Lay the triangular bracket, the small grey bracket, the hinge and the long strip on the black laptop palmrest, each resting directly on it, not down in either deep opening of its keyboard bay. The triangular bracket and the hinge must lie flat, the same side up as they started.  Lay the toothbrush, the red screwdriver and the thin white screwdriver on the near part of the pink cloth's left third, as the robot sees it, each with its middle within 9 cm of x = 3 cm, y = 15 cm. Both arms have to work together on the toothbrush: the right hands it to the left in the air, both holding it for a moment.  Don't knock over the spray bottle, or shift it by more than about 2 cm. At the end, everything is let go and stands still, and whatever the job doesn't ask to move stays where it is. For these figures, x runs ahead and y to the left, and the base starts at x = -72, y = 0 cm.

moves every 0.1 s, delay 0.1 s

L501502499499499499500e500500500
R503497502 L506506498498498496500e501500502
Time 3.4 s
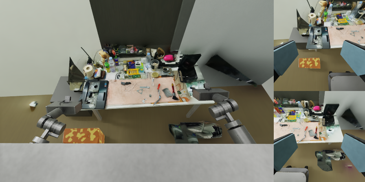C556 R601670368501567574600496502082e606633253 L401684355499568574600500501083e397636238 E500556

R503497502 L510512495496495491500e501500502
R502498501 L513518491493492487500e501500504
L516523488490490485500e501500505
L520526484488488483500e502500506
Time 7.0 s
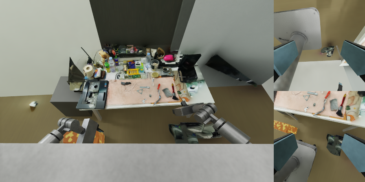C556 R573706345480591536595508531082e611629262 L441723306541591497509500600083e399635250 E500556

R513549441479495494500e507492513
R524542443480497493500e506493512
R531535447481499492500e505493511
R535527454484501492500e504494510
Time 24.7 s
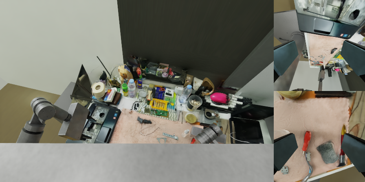C556 R599699300527595515590480462082e601632230 L441672304540591496509500600083e399632251 E500556

R490500493517512497500e484496467
R487497493517510499500e486495468
R486495494515508501500e487494472
R485495495512506502500e488494477
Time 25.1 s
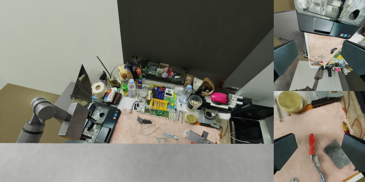C556 R595698298535587534581490443082e595630217 L441672304540591496509500600083e399632251 E500556

R486495495510504502500e490495482
R489496496507502501500e493496486
R493498497504501501500e495498492
R497499499e498499497
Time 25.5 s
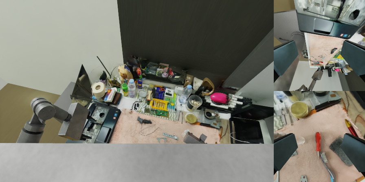C556 R590696297536582544578499438082e591628209 L441672304540591496509500600083e399632251 E500556

hold
hold
hold
hold
R500500500500501500460
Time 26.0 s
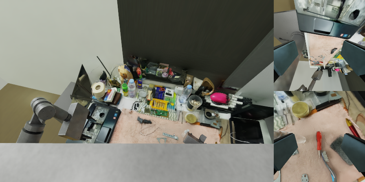C556 R589696297535582545578500438082e591627209 L441672304540591496509500600083e399632251 E500556

R500500500500501500460
R499500500500500500467
R500500500500500500485
R501501500500500500494
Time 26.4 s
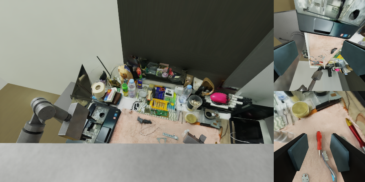C556 R589695297535582544578501437038e590627208 L441672304540591496509500600083e399632251 E500556

hold
hold
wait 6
R499508501e500501503
R498526501500499499500e503503507
